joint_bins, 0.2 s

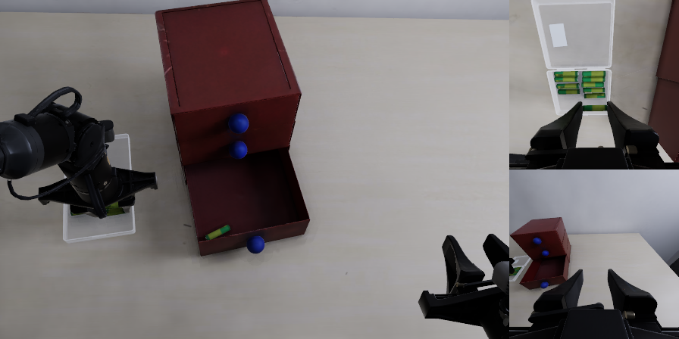R joints 4 14 -19 1 35 1, 175 -286 244, 91 8 -41, 8 -100 -2, 41. L joints -23 107 -56 -1 46 -33, 285 182 47, 0 0 -100, 20 -98 0, 41. Camera 14 -19 722, 46 -3 -89, 3 -100 5

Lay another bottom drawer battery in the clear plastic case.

128 128 128 128 128 128 107 127 131 130 128 123 128 78
